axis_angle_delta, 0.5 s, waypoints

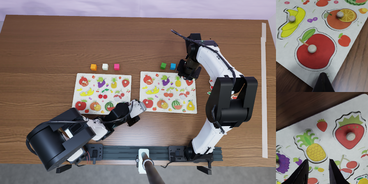R 365 -235 54, -5 0 -100, -41 -91 2, 24. L 204 -21 18, 42 -70 -58, -86 -51 0, 0. Camera 60 0 795, 29 -1 -96, 1 -100 1

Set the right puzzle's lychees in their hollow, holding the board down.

right position: 0.9 -16.6 1.3; rotation: 0.07 -0.22 0.97 7.5; gripper: 2.4
left position: -0.7 1.1 -1.7; rotation: 0.82 0.56 0.10 4.8
